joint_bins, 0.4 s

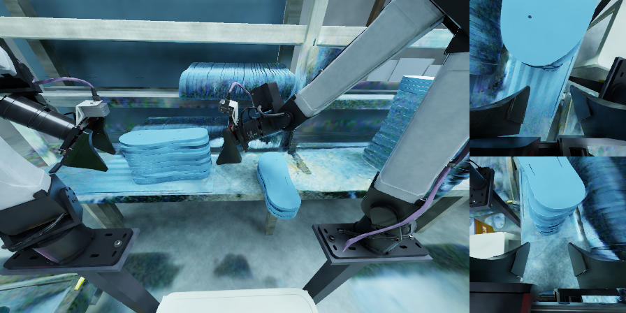R joints 40 95 42 20 -38 -21, 249 18 91, 12 90 -43, 99 -14 -1, 87. L joints 36 87 54 -73 43 112, 213 351 98, 25 -67 -70, -94 -35 1, 87. Camera -157 -4 351, 83 -4 -56, -3 -100 2

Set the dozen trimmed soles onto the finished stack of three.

done
